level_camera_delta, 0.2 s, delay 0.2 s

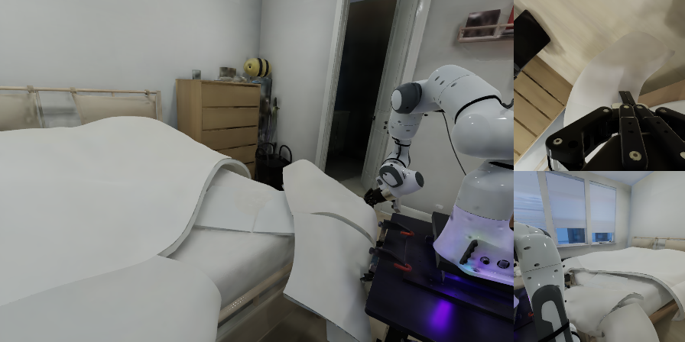R 606 569 1237, -37 67 64, -32 56 -76, 0. Camera 561, 2 32 95, 100 -6 0

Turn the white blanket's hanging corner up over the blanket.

R464555499499503508499
